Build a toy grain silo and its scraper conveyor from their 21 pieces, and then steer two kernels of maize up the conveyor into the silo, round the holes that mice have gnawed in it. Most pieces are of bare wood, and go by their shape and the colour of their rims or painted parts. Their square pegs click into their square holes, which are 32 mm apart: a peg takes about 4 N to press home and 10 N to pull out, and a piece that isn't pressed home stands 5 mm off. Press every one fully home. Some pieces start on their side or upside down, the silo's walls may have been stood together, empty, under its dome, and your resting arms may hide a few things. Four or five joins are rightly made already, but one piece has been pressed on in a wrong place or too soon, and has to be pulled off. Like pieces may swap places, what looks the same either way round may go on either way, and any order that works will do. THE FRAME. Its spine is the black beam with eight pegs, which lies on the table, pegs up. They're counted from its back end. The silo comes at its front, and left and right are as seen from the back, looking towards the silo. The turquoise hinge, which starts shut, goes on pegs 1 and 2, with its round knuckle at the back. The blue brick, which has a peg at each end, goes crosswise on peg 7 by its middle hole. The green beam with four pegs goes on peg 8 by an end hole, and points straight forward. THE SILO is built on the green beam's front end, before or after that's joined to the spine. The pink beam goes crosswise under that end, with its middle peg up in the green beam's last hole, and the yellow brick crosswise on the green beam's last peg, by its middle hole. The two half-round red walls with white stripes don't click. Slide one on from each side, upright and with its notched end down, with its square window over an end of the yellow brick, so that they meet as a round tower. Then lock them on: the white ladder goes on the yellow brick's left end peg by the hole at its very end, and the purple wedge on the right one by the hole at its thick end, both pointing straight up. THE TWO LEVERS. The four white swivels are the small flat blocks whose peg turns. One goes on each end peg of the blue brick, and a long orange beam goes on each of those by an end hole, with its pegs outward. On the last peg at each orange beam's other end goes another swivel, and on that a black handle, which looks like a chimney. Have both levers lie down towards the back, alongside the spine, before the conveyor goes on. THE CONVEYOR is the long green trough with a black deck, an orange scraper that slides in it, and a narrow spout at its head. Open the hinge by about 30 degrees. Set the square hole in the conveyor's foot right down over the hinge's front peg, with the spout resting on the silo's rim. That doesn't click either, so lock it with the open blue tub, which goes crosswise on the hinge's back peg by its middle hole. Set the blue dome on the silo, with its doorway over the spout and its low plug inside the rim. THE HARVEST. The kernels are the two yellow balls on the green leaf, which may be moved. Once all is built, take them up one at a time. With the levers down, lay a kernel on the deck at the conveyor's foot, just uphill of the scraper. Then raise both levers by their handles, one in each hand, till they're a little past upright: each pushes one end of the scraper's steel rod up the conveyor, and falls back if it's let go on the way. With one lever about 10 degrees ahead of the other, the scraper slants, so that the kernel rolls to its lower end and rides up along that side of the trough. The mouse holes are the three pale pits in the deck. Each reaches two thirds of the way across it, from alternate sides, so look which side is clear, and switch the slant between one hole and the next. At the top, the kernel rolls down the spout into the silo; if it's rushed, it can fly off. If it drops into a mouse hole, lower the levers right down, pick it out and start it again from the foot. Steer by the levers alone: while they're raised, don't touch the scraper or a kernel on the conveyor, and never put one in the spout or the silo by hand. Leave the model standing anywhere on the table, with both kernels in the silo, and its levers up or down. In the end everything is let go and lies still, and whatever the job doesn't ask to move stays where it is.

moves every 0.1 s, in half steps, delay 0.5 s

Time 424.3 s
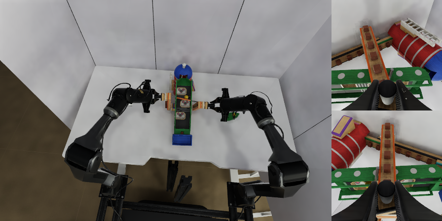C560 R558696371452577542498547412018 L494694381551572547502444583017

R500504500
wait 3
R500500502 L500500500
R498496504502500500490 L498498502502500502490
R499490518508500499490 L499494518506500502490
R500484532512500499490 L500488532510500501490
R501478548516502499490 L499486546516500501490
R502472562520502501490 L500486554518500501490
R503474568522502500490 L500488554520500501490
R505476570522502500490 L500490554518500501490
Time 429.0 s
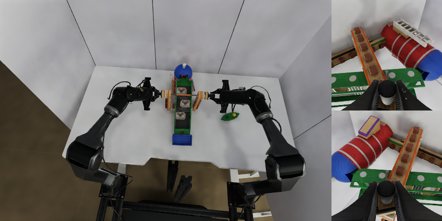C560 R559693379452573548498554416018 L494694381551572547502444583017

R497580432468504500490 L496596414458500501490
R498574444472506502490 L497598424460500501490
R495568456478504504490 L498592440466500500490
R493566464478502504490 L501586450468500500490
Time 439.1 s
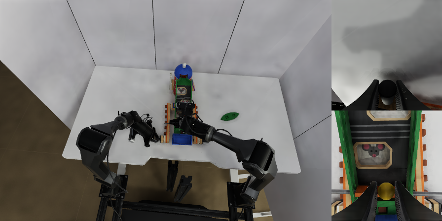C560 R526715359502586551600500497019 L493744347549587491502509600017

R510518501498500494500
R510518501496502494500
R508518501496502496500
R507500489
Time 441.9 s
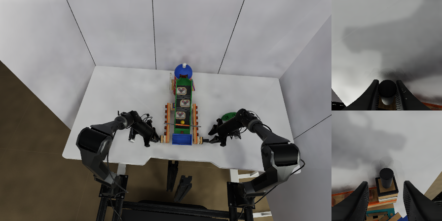C560 R562736347452587491499490401039 L493744347549587491502509600017

hold
hold
R490518497
R478536496
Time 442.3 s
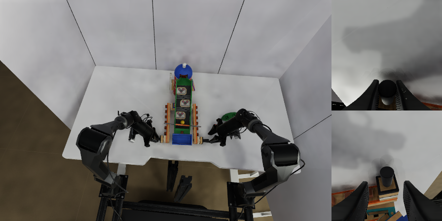C560 R561735347451587491499489401039 L493744347549587491502509600017

R474544496
R474544498
R482526499
R490514501
R494504500502496502461
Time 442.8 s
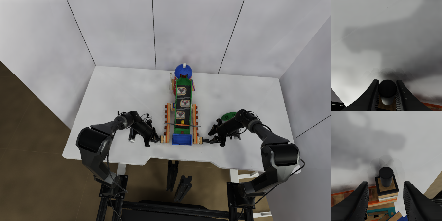C560 R561737346451587491497488401039 L493744347549587491502509600017

R496502500502496502461
R498502498502498500475
R498502498502498500483
R498502500500498500483
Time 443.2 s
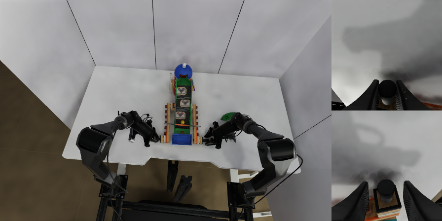C560 R558743346451587492497488401039 L493744347549587491502509600017

R498502500500498500483
R498494498504498500490 L502490500502500502490
R498488498 L502478502506500502490
R498472498510498499490 L502458502512500501490
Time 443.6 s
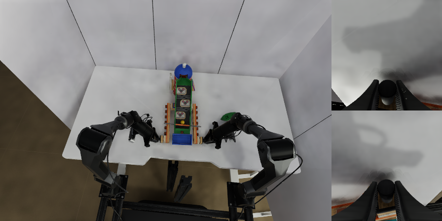C560 R558743346450586492497489401018 L493744346549587491502510600017

R498456498514498499490 L502440506518502501490
R498442502516498499490 L501424510524502498490
R500434504518500499490 L501414514526502498490
R500432506518500501490 L501414520528502498490
R499432510518500501490 L502416524528500498490
R499442510516498501490 L502428524524500498490
R499450510512498501490 L502438524520500499490
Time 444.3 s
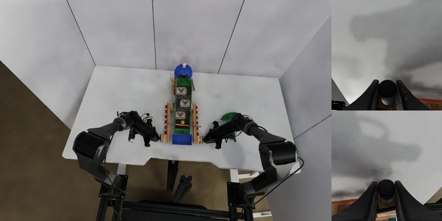C560 R557738346451587497498495400018 L493738346548587496502503600017

R499462510510498501490 L501454520516500499490
R499470508506500500490 L503464516514500499490
R500476506 L503472514512500499490
R500478506 L503474514510500497490
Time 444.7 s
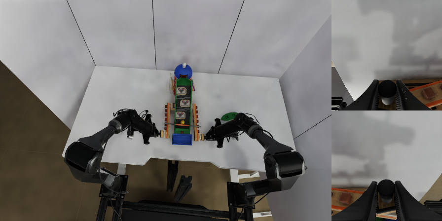C560 R557730347451587504498504400018 L493727348549587506502492600017

R500478506 L503474514510500497490
R499476508506498502490 L501472516512500497490
R499472508508498501490 L501464520514500497490
R501468510510498501490 L502458522516500497490
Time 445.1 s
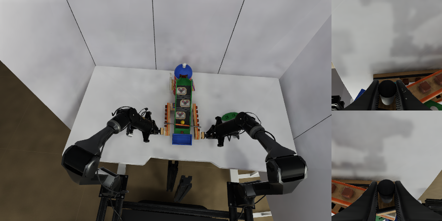C560 R557728347451587506498506400018 L493724349548587509502489599017

R501462514512500501490 L502448530520500497490
R501456516512500499490 L502440534524500496490
R499450520514500499490 L501432542526498496490
R500446522516500501490 L503426548528498496490
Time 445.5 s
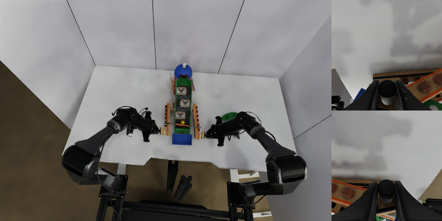C560 R557727347451587507498506400018 L493723350548587509503488599017

R502444526518500501490 L504428552528498496490
R502442528518500501490 L502430552530498496490
R502442530518502501490 L501440546526498496490
R504444530518502499490 L501448542524496494490
